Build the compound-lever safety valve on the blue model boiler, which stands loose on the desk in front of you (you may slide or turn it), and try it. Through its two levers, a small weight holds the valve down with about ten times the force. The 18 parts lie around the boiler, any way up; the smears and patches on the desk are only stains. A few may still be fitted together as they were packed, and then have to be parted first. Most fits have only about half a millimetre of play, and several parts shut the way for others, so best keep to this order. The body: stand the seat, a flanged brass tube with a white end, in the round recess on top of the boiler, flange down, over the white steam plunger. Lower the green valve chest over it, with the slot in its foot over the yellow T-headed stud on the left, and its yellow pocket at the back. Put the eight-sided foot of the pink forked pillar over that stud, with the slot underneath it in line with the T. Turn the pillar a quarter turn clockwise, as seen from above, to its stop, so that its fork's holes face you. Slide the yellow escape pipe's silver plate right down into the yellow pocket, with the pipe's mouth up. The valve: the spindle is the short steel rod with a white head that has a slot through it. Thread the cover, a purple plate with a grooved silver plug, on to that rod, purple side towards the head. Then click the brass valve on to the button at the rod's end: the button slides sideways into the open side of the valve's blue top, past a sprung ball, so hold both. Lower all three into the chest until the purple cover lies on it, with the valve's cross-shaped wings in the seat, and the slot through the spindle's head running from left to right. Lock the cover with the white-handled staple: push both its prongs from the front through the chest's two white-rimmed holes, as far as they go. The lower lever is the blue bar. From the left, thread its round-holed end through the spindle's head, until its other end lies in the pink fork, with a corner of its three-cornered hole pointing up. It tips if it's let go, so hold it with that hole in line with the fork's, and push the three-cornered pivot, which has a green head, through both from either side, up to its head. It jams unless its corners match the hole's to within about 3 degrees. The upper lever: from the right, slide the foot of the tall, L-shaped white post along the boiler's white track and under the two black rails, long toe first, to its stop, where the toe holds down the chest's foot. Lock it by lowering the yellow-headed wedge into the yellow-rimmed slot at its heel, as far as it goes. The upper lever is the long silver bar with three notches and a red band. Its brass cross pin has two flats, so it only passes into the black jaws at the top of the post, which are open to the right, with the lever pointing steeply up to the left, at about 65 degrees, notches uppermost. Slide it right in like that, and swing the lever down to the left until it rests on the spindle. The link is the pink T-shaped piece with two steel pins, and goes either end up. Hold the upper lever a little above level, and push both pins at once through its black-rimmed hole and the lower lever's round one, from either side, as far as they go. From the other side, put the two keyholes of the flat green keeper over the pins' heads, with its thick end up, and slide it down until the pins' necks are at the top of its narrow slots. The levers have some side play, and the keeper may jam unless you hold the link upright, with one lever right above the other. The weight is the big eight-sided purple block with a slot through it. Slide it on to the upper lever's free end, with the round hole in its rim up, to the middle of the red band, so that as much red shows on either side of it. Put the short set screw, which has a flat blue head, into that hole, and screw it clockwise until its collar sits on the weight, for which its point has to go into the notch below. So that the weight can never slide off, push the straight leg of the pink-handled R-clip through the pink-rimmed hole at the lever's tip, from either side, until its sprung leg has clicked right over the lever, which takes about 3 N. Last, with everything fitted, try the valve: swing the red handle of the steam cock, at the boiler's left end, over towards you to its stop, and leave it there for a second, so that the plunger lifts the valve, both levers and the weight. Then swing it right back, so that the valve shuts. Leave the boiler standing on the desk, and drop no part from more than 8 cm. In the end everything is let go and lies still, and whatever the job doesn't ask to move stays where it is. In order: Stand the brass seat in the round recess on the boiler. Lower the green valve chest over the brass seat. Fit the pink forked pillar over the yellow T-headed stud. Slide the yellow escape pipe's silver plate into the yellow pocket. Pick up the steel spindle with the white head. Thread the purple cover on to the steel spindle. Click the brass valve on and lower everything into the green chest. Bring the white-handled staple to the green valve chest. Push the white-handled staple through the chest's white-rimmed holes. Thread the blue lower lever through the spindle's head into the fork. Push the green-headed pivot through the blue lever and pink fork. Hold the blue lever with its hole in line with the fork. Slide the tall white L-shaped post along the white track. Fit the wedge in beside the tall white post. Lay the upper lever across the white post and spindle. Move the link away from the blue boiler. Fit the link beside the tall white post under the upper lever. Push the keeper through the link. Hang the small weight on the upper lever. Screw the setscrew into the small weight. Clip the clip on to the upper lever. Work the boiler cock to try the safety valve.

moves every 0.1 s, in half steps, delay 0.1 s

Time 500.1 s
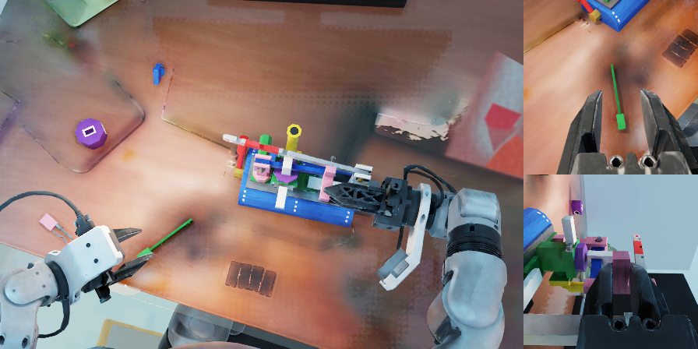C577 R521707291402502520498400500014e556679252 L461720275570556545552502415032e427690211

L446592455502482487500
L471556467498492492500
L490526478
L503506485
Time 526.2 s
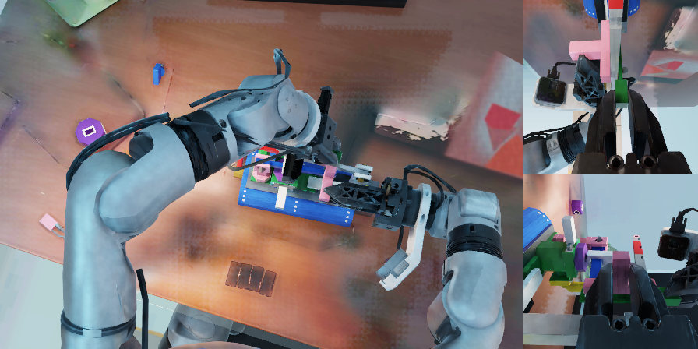C577 R521707291402502520498400500013e556679252 L524696300550586489521500598010e469640276

L500506500
L500506500
L500506500
L500506500
L500504500
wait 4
L498502500500500500521
L498502500500500500521
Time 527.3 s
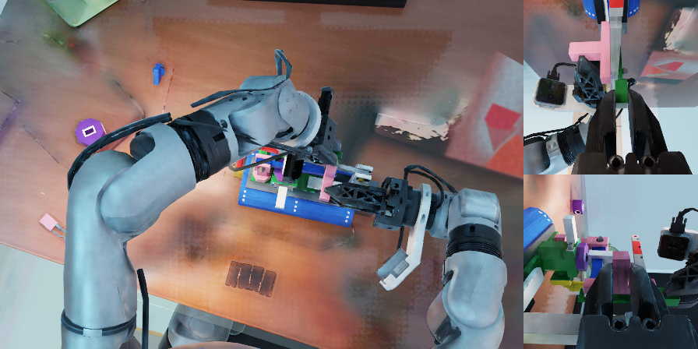C577 R521707291402502520498400500013e556679252 L524697300550586489521500598012e470640277

L498502500500500502515
hold
hold
L496498503
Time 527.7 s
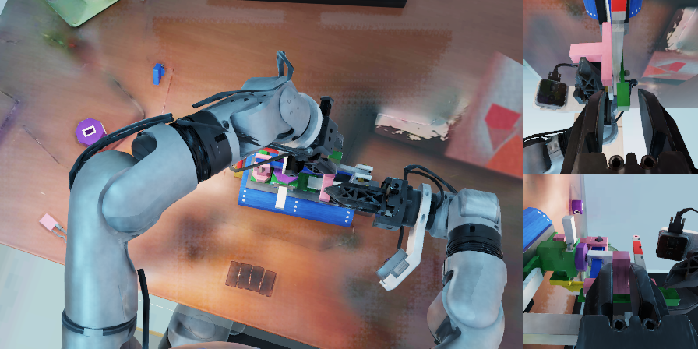C577 R521707291402502520498400500013e556679252 L525697299550586489522500598029e470640277

L498498502
hold
L498498502
L498496502
L498496502
L498496502
L498496502
L498496502
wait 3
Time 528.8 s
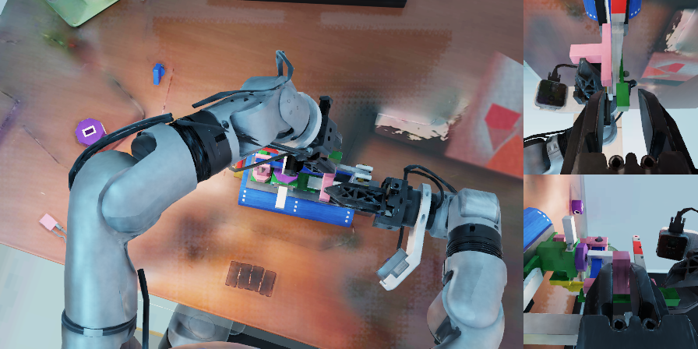C577 R521707291402502520498400500013e556679252 L524697299549586489521500598029e470640277

hold
R500500500500500500521
R500500500500500500521
R500500500500500500516
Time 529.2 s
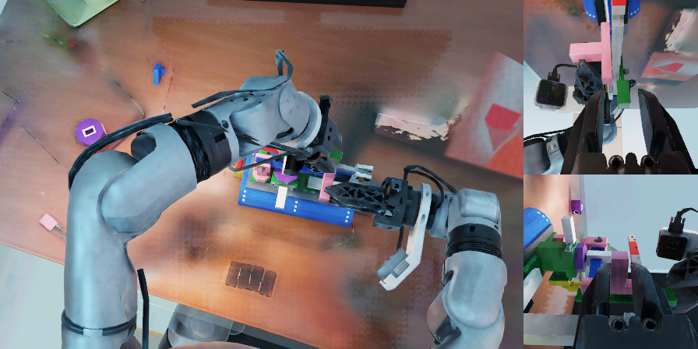C577 R521707291402502520498400500017e556679252 L524697300549586489521500598029e470640277

hold
hold
hold
hold
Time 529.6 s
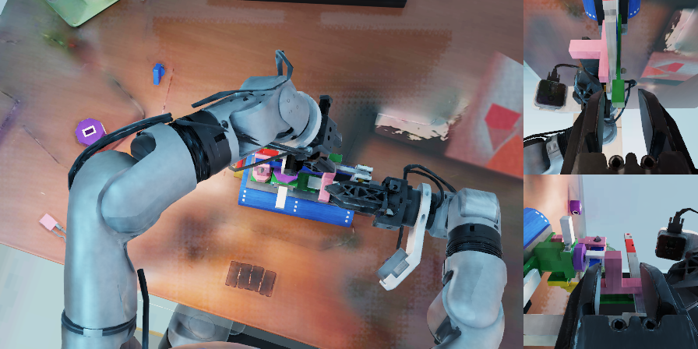C577 R521706291402501520499400500033e556679252 L524697300549586489521500598029e469640276

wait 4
R517502491 L488480502
R533502479 L476458505
R541500472494502501500 L457446508500478500534
R539496472491502504500 L443448511498458500534
R530490476472512514500 L432458509494436499520
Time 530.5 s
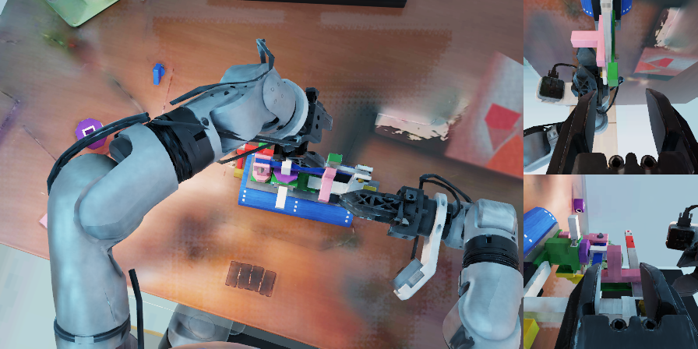C577 R527706288402502522498400501033e561679248 L519689302551586495514498599051e465635274

R520488480455522521500 L430472508492428502500
R515482481442530528500 L430490506492424502500
R513474481441532530500 L430502506492424502500
R511466482441532532500 L428514508492422502500
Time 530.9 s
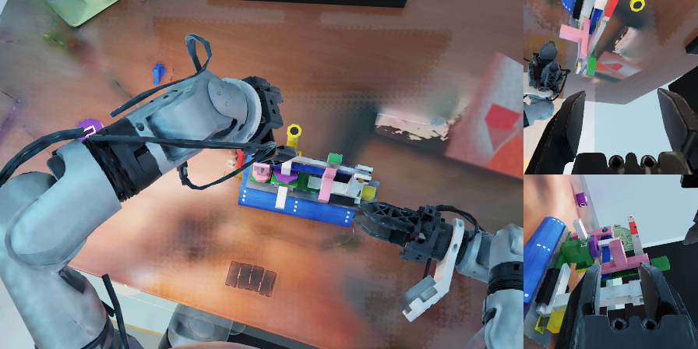C577 R531707284407503536508404528033e567678240 L507681305550585517471498596062e455630268

R509456486444534535500 L430520506492422502500
R509464486440536536500 L428524508494422499500
R511478484434538535500 L428528508494422499500
R511488482433538533500 L431534509494422499500e461520497
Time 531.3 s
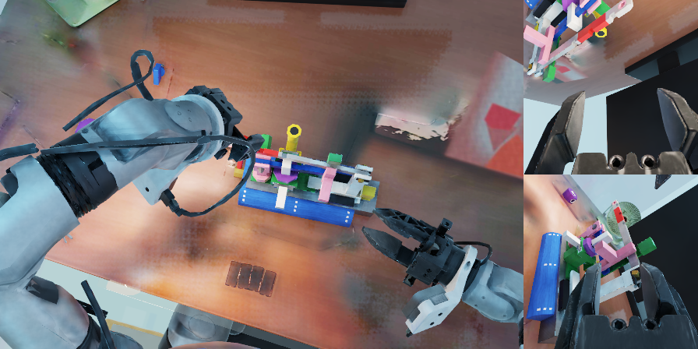C577 R534700281415503553531422554033e574671229 L493683308537585538430499571062e447629264

R512492479433538533500 L429538510492420500500e462526503
R514494479431536532500 L432540507493422497500
R514494477431536532500 L436538508496424499500
R513494475431536532500 L429548510494420501500
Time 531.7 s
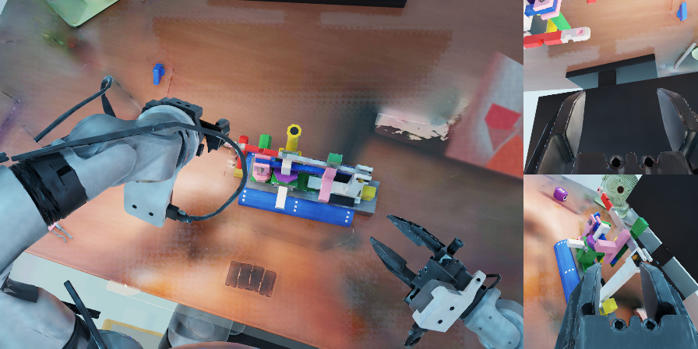C577 R537696278427513568555453569033e576659221 L480688311517585550405501530062e440633264

R515498473431536532500 L427552510494420501500e483534518
R511498475438532528500 L424558509496418499500e484540523
R506502476444526525500 L431556509498422498500
R499506482465514517500 L435554513500422500500
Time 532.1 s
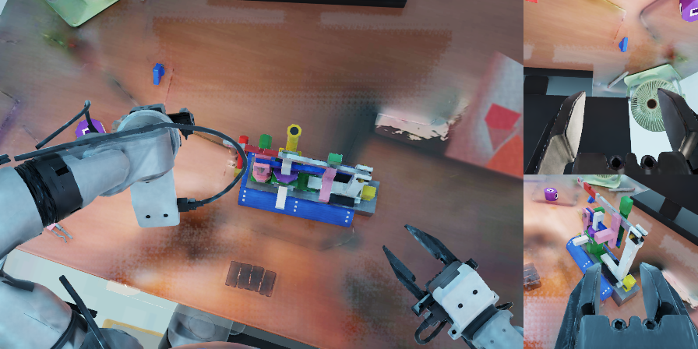C577 R541694275439527574573484566033e574650212 L468696312494587550401501487062e437637266

R496508489482506510500 L431560513500422500500
R495508495494500503500 L427570512500420500500e509550537
R497506496 L427574512500420500500e509558537
R497504496 L434584517502420498500
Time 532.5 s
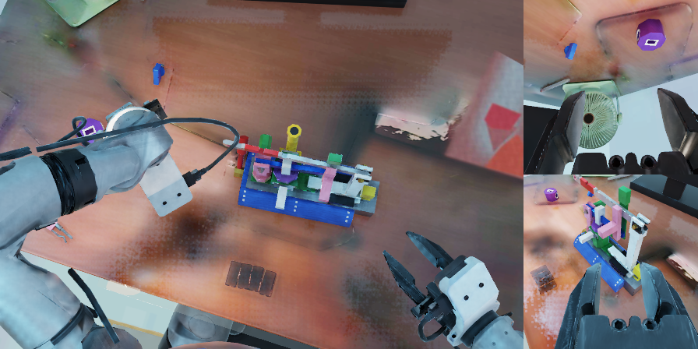C577 R541694273442533574578499562033e573647208 L455707314472587541417500444062e439643271

R497504496 L437588520504420499500
R497506496 L443590519504428497500
R500504498 L448582516504436497500
R500504498 L470546512504460497500
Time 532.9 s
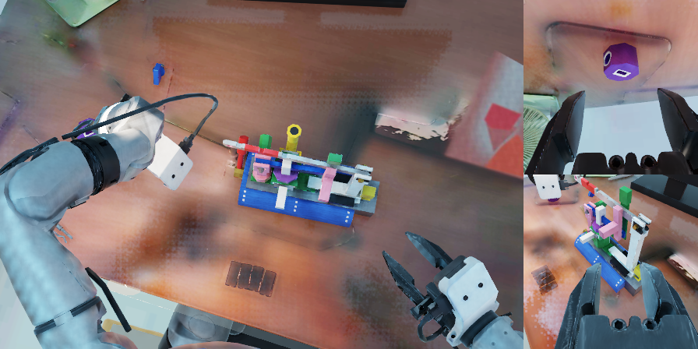C577 R541694273442533574578499562033e573647208 L443724316455586523451498413062e443656278

R500506498 L489516508504482497500
R500504498 L500502502
R500504498 L504504497
R499504496 L504504497
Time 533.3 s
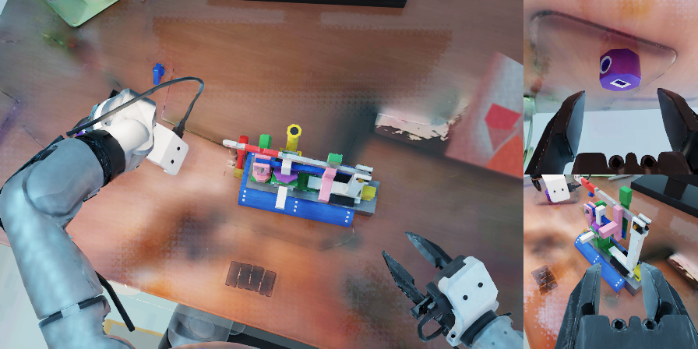C577 R540694273442533574578499562033e573647208 L439730318453586517466500406062e445661280

R499504496 L501504496
R499504496 L501504496
R499504496 L503504495
R500506498 L503504495
R500506498 L503504495
R500504498 L503504495
L503504495
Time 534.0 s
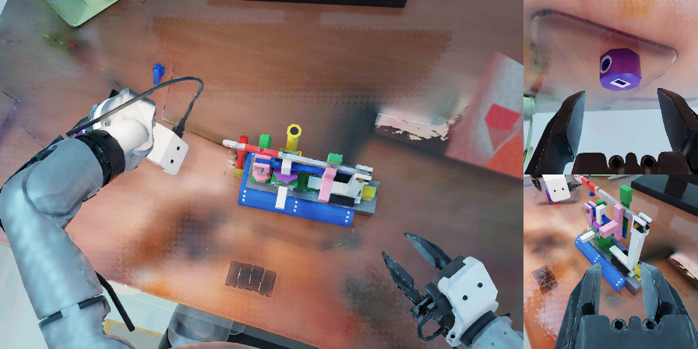C577 R540694273442533574578499562033e573647208 L439730318453586518466500406062e445661280

L503504495
L503504495
L503504495
L504504497
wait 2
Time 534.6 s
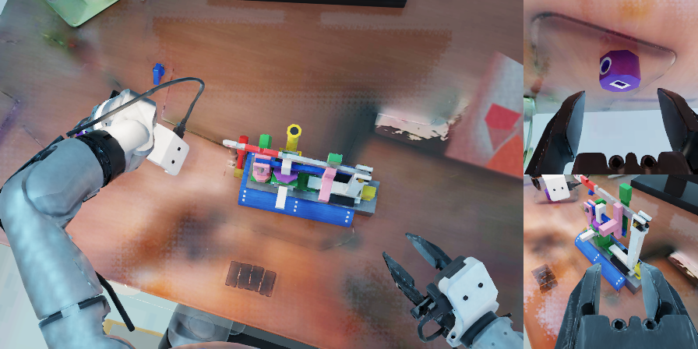C577 R541694273442534574578500562033e573647208 L440730318453586517466500406062e445661280

hold
L496510501
L490514502
L489516504
L491514506
L491514506
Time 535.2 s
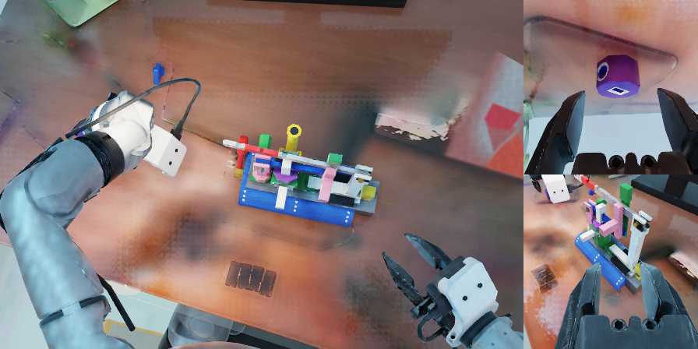C577 R541694273442534574578499562033e573647208 L439732317453587517466500406062e445663280

L493512505
L493512505
L497506505
L496506503
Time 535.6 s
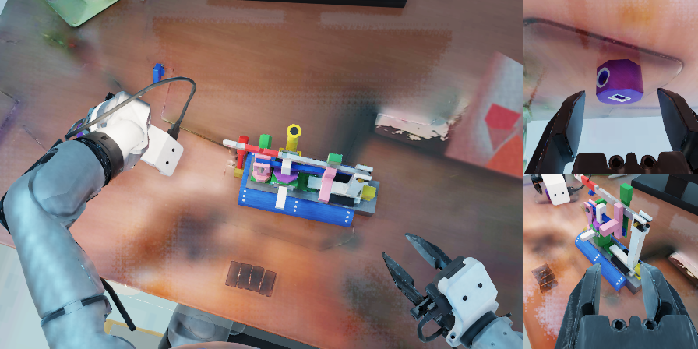C577 R541694273442534574578499562033e573647208 L437735318453587517466500406062e445665280

L496508503
L494510503
L493508503
L493508503
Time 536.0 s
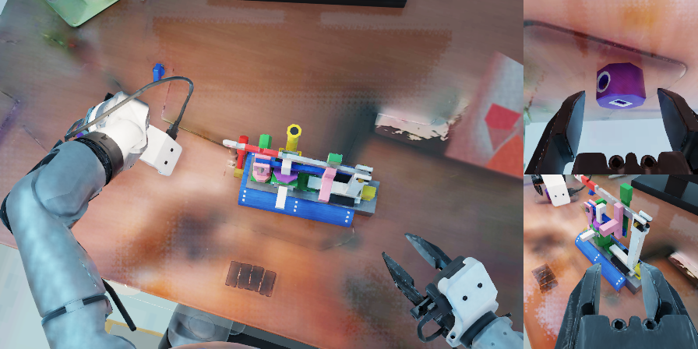C577 R541694273442534574578499562033e573647208 L436736319453587517466500406062e446666280

L494508501
L496508501
L496508503
L494510503
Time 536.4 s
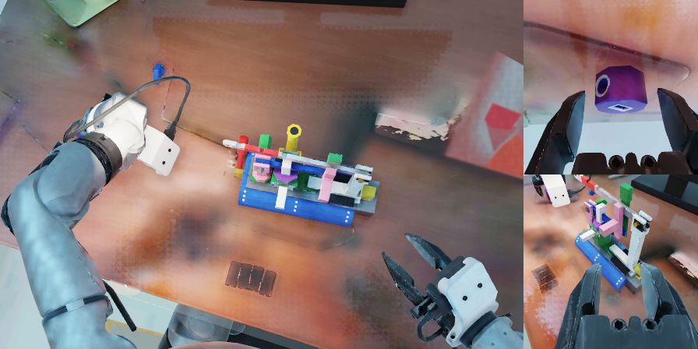C577 R541694273442534574578499562033e573647208 L435737319453587517466500406062e446667280

L493510503
L494508503
L496504503502502502460
L498502500500502502460
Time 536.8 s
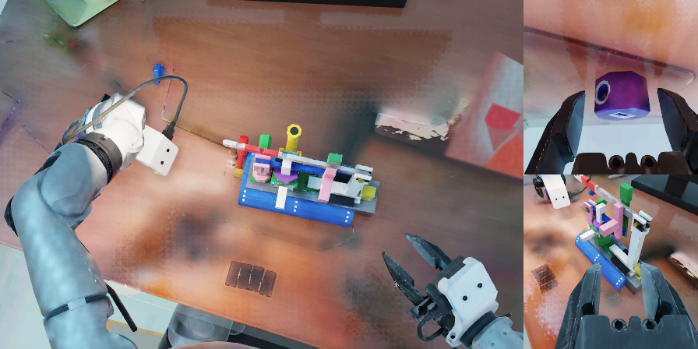C577 R541694273442534574578499562033e573647208 L435739319453587517466500406062e446669280

L498502498500500502460
L496502499500500500461
L498502498500500500461
L498502498498500500461
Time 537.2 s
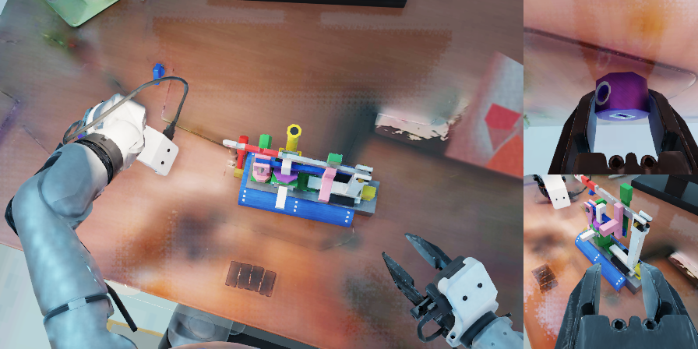C577 R541694273442534574578499562033e573647208 L435739320453587518466501406040e446669280

L498502498
L498502498
L497500496
L497502496
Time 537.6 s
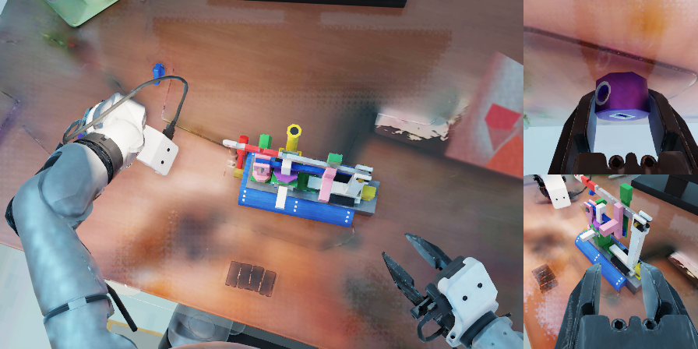C577 R541694273442534574578499562033e573647208 L435739320453587518466501406040e446668280

L497502496
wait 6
L506468497501504494490
L515434495501506485490
L545428491505514462490
L568444485507522444490
L594456480509530429490
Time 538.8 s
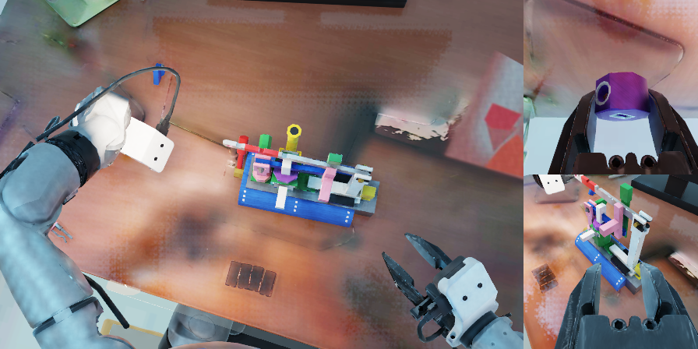C577 R541694273442534574578499562033e573647208 L436730319461590519465505407040e440661277

L603452486510530425490
L608450487512530424490
L608446489513530422490
L608440489513530422490
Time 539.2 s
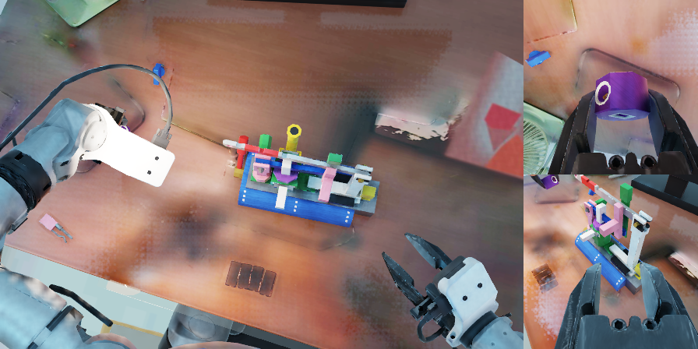C577 R541694273442534574578499562033e573647208 L448724314504597525459525412040e429656268

L604438488513530422490
L600436489513528420490
L595434488513528420490
L594428490515526420490
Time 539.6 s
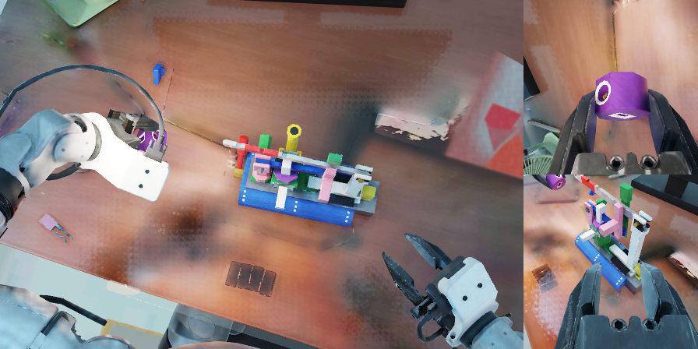C577 R541694273442534574578499562033e573647208 L466716310554581525463549421040e426657264

L594426490515526420490
L582428492514522426490
L572432494513518432490
L543448502510508457490
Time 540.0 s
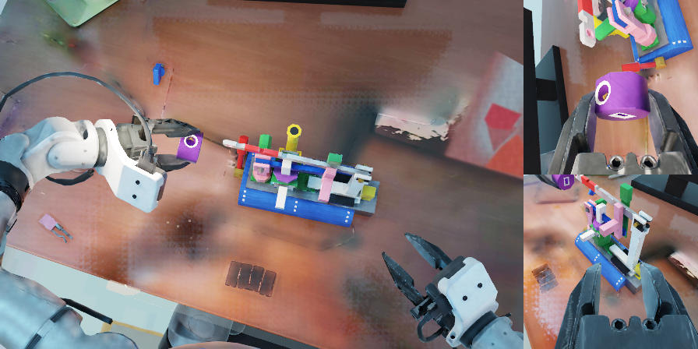C577 R541694273442534574578499562033e573647208 L480708307585549517476566429040e428662267

L524464506508504476490
L508474511506498489490
L506480511505498493490
L506484509503498493490
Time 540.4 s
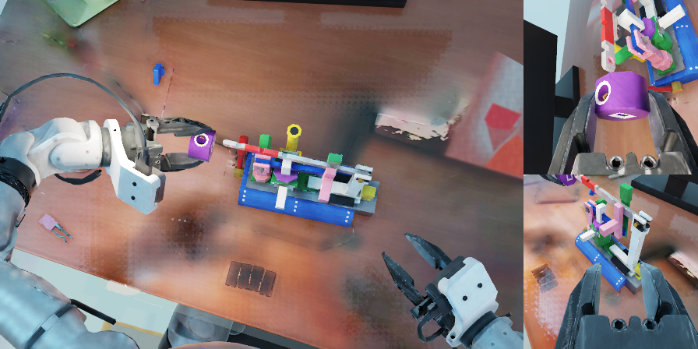C577 R541694273442534574578499562033e573647208 L484704306591538515482570431040e429664269

L505484507503498493490
L505484507503498493490
L507484507503498495490
L507484507503498495490
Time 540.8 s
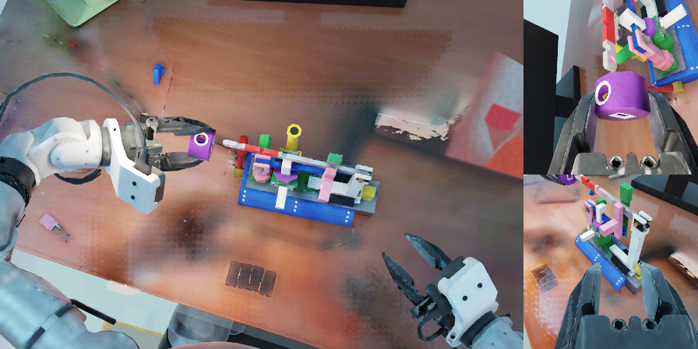C577 R541694273442534574578499562033e573647208 L484704306591538516482570431040e429664269

L505486507503498495490
L505486507503500493490
L505484507503500493490
L505484507503498493490
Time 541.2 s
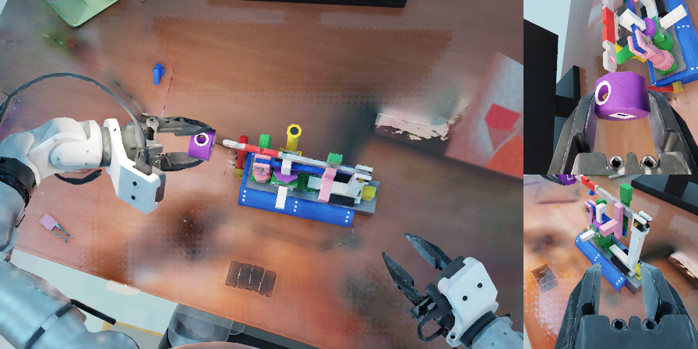C577 R541694273442534574578499562033e573647208 L484704306591538516482570431040e429664269

L505484507503498495490
L505486507503498495490
L505486507503498495490
L505486507503498495490
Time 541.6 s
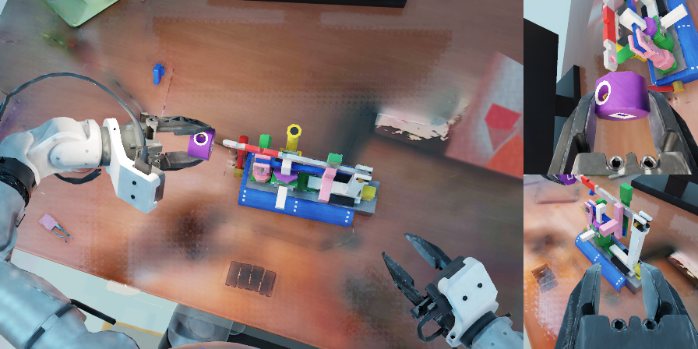C577 R541694273442534574578499562033e573647208 L484704307591538516483570431040e429664269

L507486507503498495490
L505484507503500495490
L505484507503500495490
L505484507505500493490
L507484507505498493490
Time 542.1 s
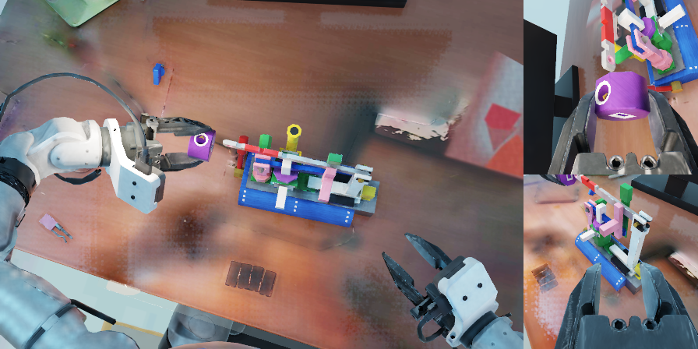C577 R541694273442534574578499562033e573647208 L484704306591539515482570431040e429664269

L507484507505498493490
L507486505
L505484507
L505486507
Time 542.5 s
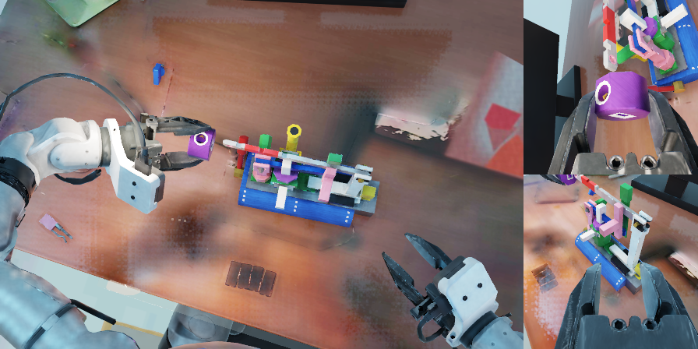C577 R541694273442534574578499562033e573647208 L484704307591538516483571431040e429664269

L509486506
L513484506
L518486507503500495490
L516484507503502495490
L512484508503500495490
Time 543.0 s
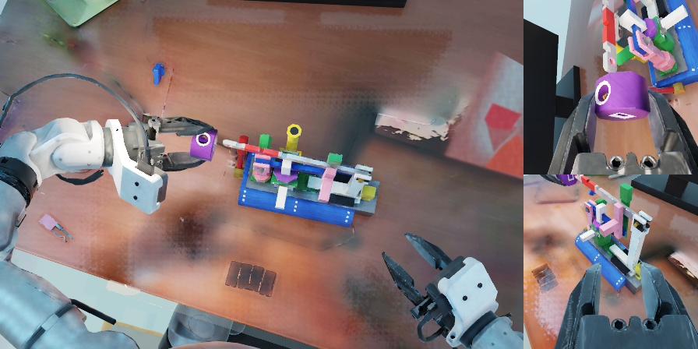C577 R541694273442534574578499562033e573647208 L485704306591538516483570431040e429664269

L509482506503500493490
L510482508505498493490
L508482509505498493490
L507484507503500493490
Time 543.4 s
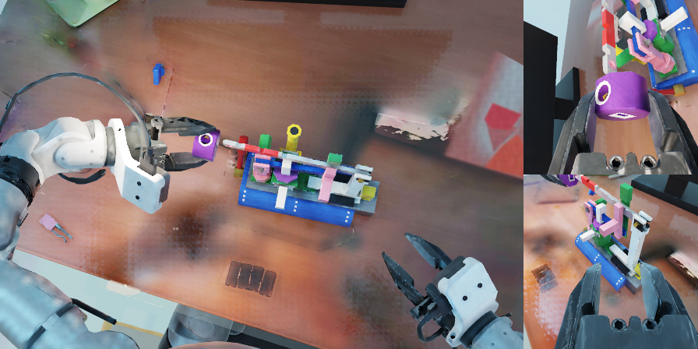C577 R541694273442534574578499562033e573647208 L485704307591538515482570431040e429665269

L507484507
L507484507503500495490
L507486507503498495490
L507486507503498495490
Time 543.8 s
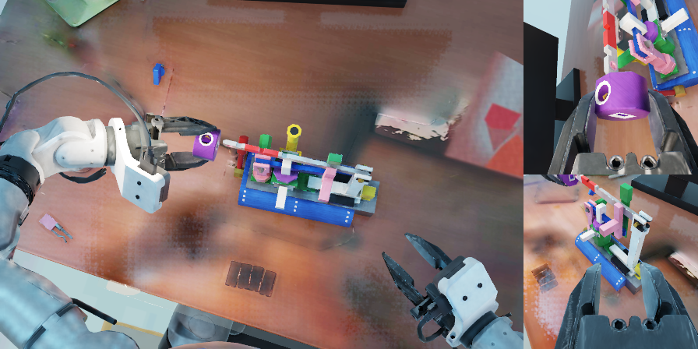C577 R541694273442534574578499562033e573647208 L486704306591538515482570431040e429665269

L507484507503498495490
L505484507503500493490
L505484507503500493490
L505482507503500493490
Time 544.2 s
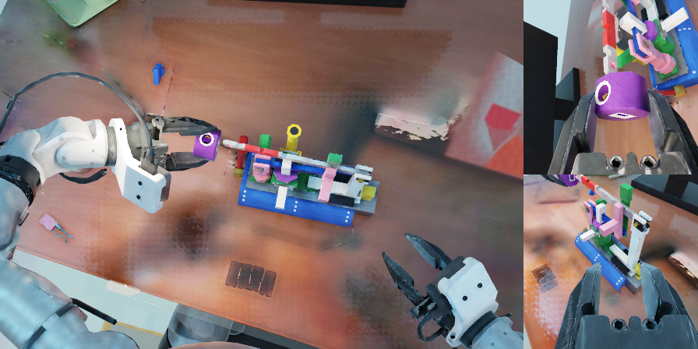C577 R541694273442534574578499562033e573647208 L486704306591538515482570431040e429665269

L505484507503498495490
L505484507503498495490
L505484507503498495490
L507484507503498495490
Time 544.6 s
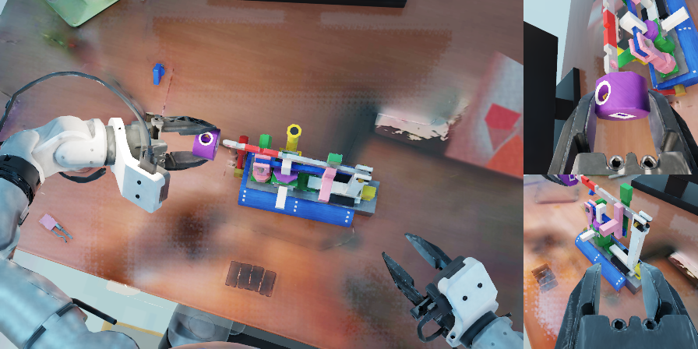C577 R541694273442534574578499562033e573647208 L485704307591538515482570431040e429665269

L507484507505498495490
L505484507505498495490
L505486507503500495490
L505484507503500493490
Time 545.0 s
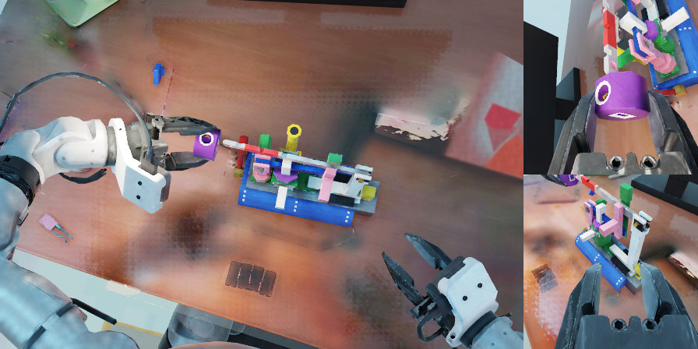C577 R541694273442534574578499562033e573647208 L486704307591538515482570431040e429664269

L505484507503500493490
L505484507503498493490
L507486507503498495490
L507486505503498495490
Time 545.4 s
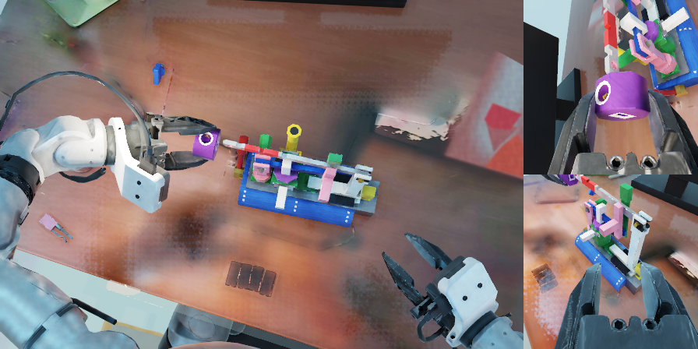C577 R541694273442534574578499562033e573647208 L485704307591538515482571431040e429665269

L507484507503498493490
L508482509505498493490
L508482509505498493490
L507482507503500493490
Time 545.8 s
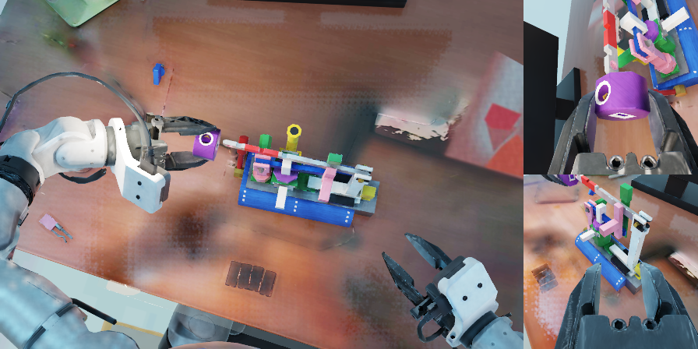C577 R541694273442534574578499562033e573647208 L486704307591538516483571431040e429665269

L507484505503500493490
L507484505503500493490
L507484507503498493490
L507484507503498493490
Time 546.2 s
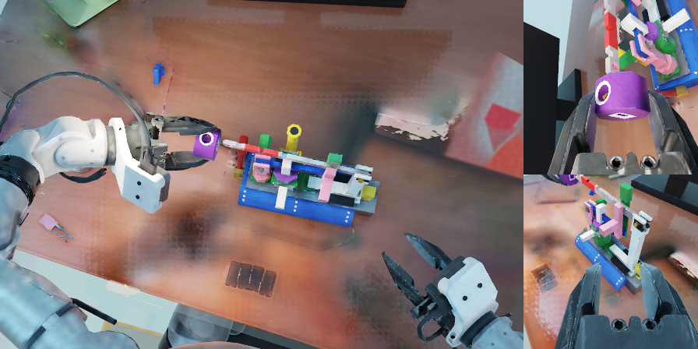C577 R541694273442534574578499562033e573647208 L486704307592537515483571432040e429665269

L507486507503498495490
L505486507
L505486507
L505484507503500495490
L505484507503500493490
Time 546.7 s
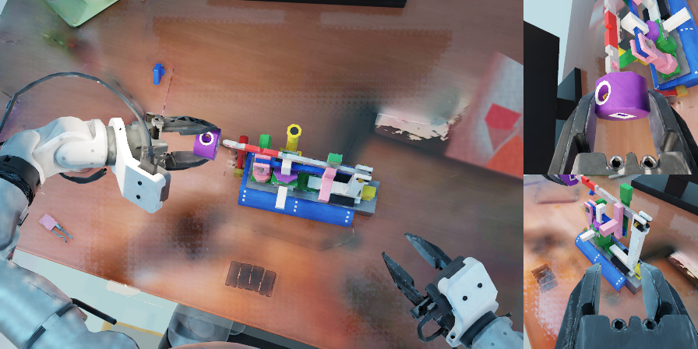C577 R541694273442534574578499562033e573647208 L486704307591537516483571431040e429665269

L507484507503500493490
L507482507503498493490
L507484507503498493490
L507484507503498493490
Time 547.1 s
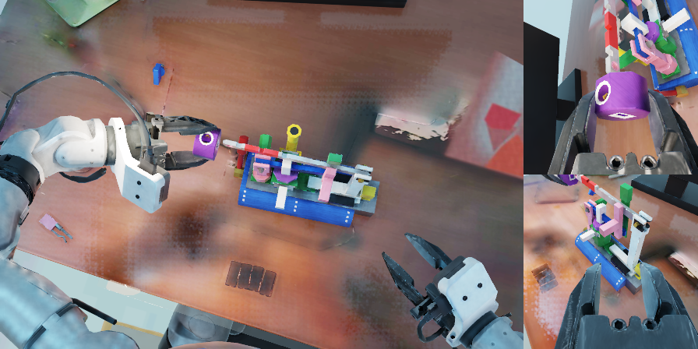C577 R541694273442534574578499562033e573647208 L486704307592537515482571432040e429665269

L507484507503498495490
L507484505503500495490
L507486507503500495490
L505486507503500495490
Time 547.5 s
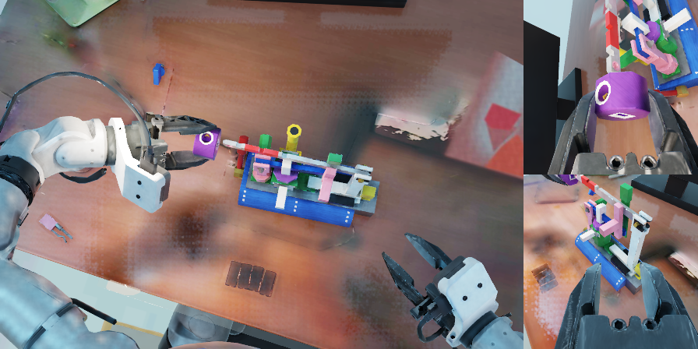C577 R541694273442534574578499562033e573647208 L486704307591537516483571431040e429664269

L507484507503500493490
L507484507503498493490
L507484507503498493490
L505486507503498493490
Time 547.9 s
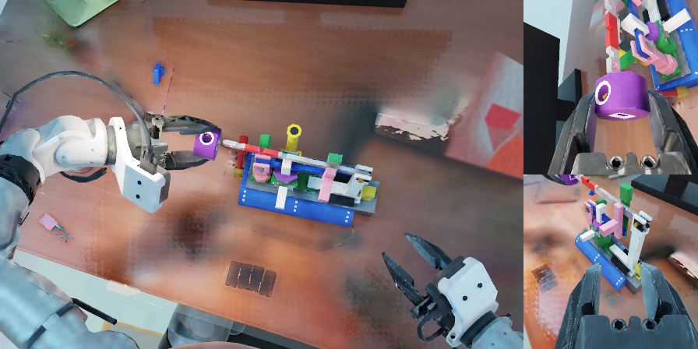C577 R541694273442534574578499562033e573647208 L486704307592537515482571432040e430665269

L505486505
L505486505
L507486505
L505486505
